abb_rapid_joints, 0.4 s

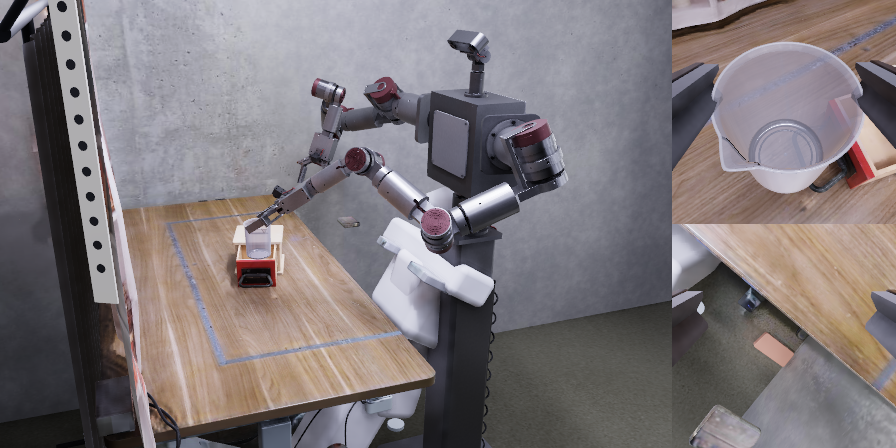R joints 136 -26 -87 -123 84 130 12, 319 -472 147, 32 -1 -95, 61 -76 22, 82. L joints 23 89 -50 -69 -25 66 -28, 653 68 238, 66 -49 -57, -56 -82 6, 70. Camera 1028 1738 857, -32 -88 -34, -94 34 0
T_ROB_R: MoveAbsJ [136.4,-26.2,-86.9,-123.1,84.2,130.2,12.1], vmax, fine, tool0;
T_ROB_R: g_MoveTo 82.0;
T_ROB_L: MoveAbsJ [23.0,89.0,-49.7,-69.0,-25.2,65.8,-28.0], vmax, fine, tool0;
T_ROB_L: g_MoveTo 70.0;

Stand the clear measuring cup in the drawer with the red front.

T_ROB_L: MoveAbsJ [18.1,98.6,-46.4,-56.0,-26.1,58.5,-27.6], vmax, fine, tool0;
T_ROB_L: g_MoveTo 29.2;
